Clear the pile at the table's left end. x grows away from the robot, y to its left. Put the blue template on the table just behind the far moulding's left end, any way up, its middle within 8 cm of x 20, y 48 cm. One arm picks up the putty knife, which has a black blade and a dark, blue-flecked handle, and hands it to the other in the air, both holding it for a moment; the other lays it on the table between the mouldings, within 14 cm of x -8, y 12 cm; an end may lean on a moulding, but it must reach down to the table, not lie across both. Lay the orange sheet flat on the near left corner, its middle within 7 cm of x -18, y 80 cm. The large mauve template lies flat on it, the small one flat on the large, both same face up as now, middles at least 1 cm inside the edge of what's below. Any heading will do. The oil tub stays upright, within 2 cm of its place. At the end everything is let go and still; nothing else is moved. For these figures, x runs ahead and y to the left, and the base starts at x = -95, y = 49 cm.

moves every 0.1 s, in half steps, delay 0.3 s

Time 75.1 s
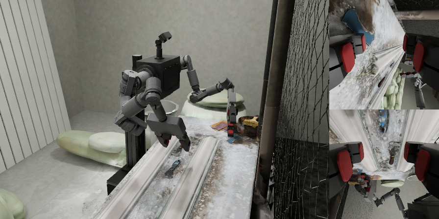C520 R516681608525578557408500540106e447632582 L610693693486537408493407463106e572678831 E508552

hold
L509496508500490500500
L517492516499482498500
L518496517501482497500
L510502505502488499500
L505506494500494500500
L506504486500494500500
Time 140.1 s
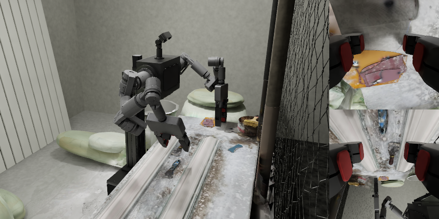C520 R515681608525579557408500540106e447632582 L602705747502599485448489415106e603638816 E508552

hold
L500500500500484500500
L501500502501468502500
L501500502501478502500
L498500501500494500500
hold
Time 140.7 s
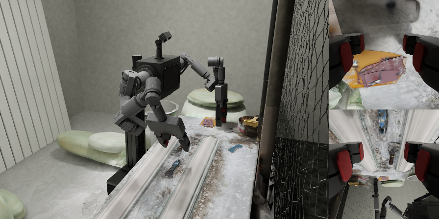C520 R515681608525579557408500540106e447632582 L603705747504599485458489410106e603639815 E508552

hold
hold
B496498500
B491497500
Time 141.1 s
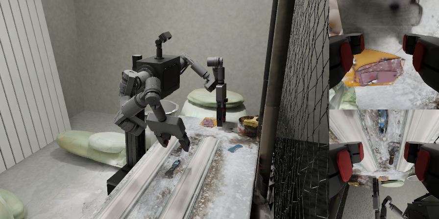C520 R515681608525579557408500540106e446632583 L603705748505599486461489409106e602639815 E508552

B487495500
B484493500
B483492500
B482492500
B482492500
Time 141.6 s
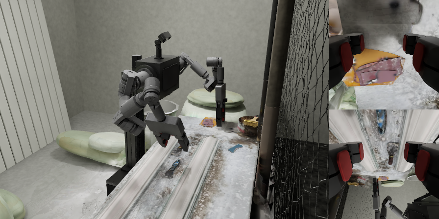C520 R513681608525579557408500540106e444632583 L601705748505599486461488409106e600639815 E508552

B482492500
B482491500
B482491500
B482491500
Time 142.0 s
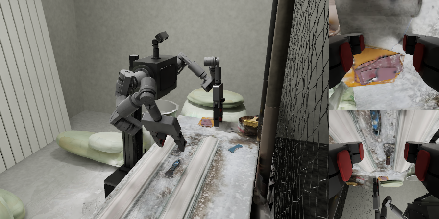C520 R508681608525579557408500540106e440632583 L596705748505599486461489409106e596639815 E508552

B482491500
B482492500
B483492500
B483492500
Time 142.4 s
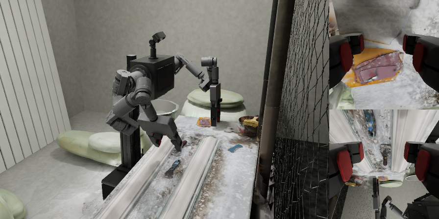C520 R503681609525579557408500540106e435632583 L592705749505599486461489409106e591639816 E508552

B487493500
B491495500
B495497500
hold
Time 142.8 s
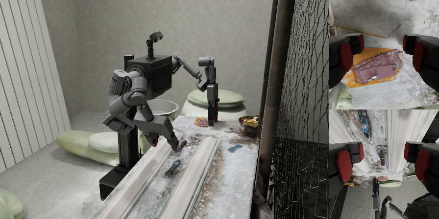C520 R499681609525579557408500540106e431632584 L587705749505599486461489409106e587639816 E508552

hold
hold
L502500499500484500500
L504500499500466500500
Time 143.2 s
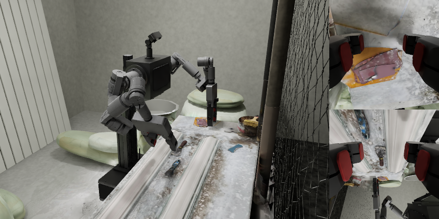C520 R498681609525579557408500540106e430632584 L586705749505599486461489409106e585639816 E508552

L502500499500478500500
hold
hold
hold
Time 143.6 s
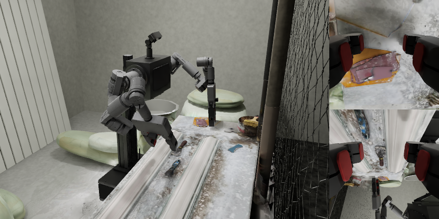C520 R498681609525579557408500540106e429632584 L587705749507599487474489404106e584640815 E508552

B494496500
B490494500
B486492500
B483490500
B482490500
B482490500
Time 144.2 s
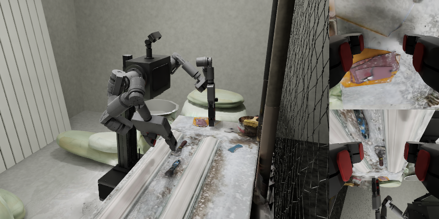C520 R496681609525579557408500540106e427632584 L585705749507599487474489404106e582640814 E508552

B482490500
L493502498 B482490500
B482490500
B482490500
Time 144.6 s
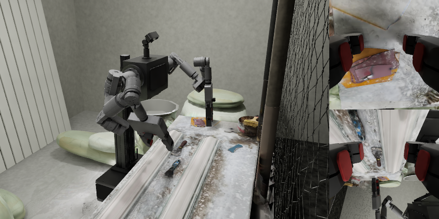C520 R492681609525579557408500540106e423632583 L581705749507599486474489404106e578640814 E508552

B482490500
B482490500
B482490500
B482490500
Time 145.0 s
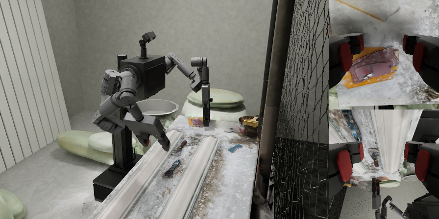C520 R487681609525579557408500540106e418632583 L576705749507599487474489404106e573640814 E508552

B482490500
B482490500
B482490500
B482490500
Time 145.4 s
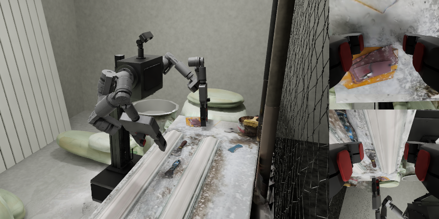C520 R481681608525579557408500540106e413632583 L570705749507599487474489404106e568640814 E508552

B482490500
B486492500
L493504498 B491494500
B495496500
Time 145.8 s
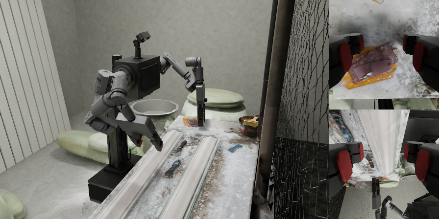C520 R477681608525579557408500540106e409632583 L566705749507599487474489404106e564640814 E508552

hold
hold
hold
L502484499
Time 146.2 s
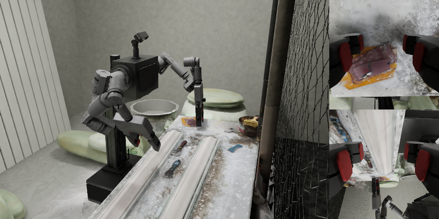C520 R475681608525579557408500540106e407632583 L564705748507599486474489404106e561640813 E508552

L506472498
L522446510
L538426522e528434516
L543416524e530422522
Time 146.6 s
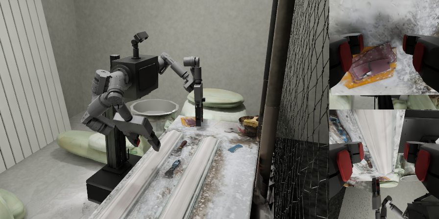C520 R475681608525579557408500540106e406632583 L563703748506599487474489404106e562637813 E508552

L544416526
L544418526
L544418526
L526450515
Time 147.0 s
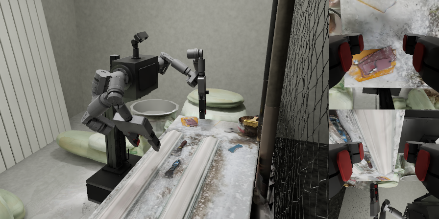C520 R475681608525579557408500540106e406632583 L571687752506599487475488404106e566625815 E508552

L508484504
hold
hold
hold
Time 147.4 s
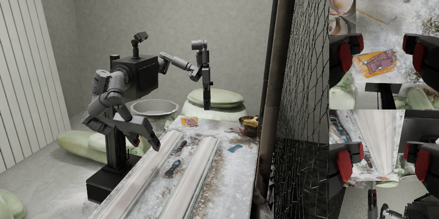C520 R475681608525579557408500540106e406632583 L577676756506599486475488404106e568616816 E508552

hold
hold
hold
hold
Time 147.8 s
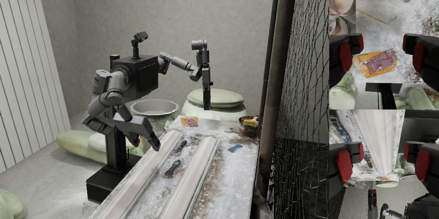C520 R475681608525579557408500540106e406632583 L577676756506599486474488404106e568616816 E508552

hold
hold
hold
hold
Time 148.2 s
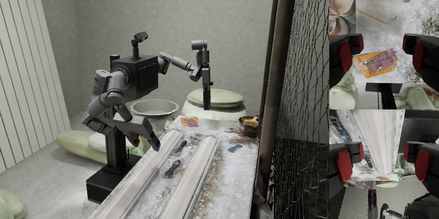C520 R475681608525579557408500540106e406632583 L577676756506599486474488404106e568616816 E508552

hold
hold
hold
hold
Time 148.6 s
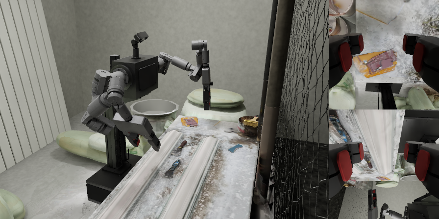C520 R475681608525579557408500540106e406632583 L577676756506599486474488404106e568616816 E508552

done
